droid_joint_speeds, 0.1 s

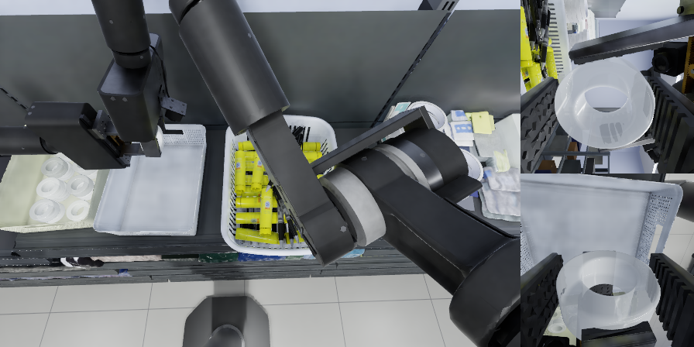R joints -37 105 66 -65 26 122 127, 498 -11 209, -17 14 -98, -98 -5 17, 49. L joints -104 -97 114 -93 -81 67 -21, 498 1 206, 0 -100 0, 1 0 100, 49. Camera 256 -177 554, 45 -3 -89, -3 -100 2

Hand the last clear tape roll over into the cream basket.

[0.00, 0.00, 0.00, 0.00, 0.00, 0.00, 0.00, 0.53, -0.01, -0.03, -0.01, 0.02, -0.02, -0.01, 0.01, 0.51]
